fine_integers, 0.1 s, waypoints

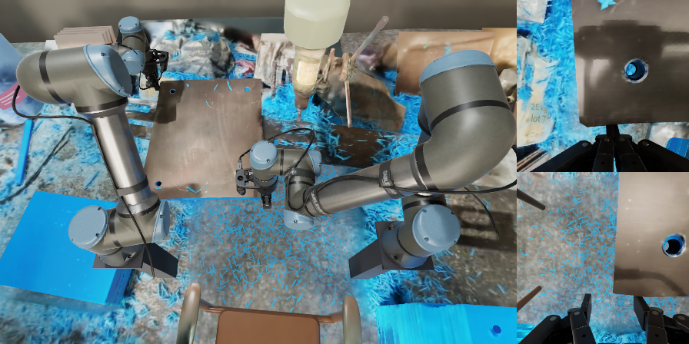R 168 -15 18, 1 0 -100, 100 7 1, 55. L 684 463 22, -1 1 -100, -100 -1 1, 1. Camera -228 -15 1005, 45 2 -89, 1 -100 -2
16782,-1536,1806,21370,22905,47,5530,68425,46336,2218,-22372,22040,132,83

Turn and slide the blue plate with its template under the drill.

16668,-1340,1994,21342,23033,167,5492,68428,46126,2180,-22467,22006,153,0
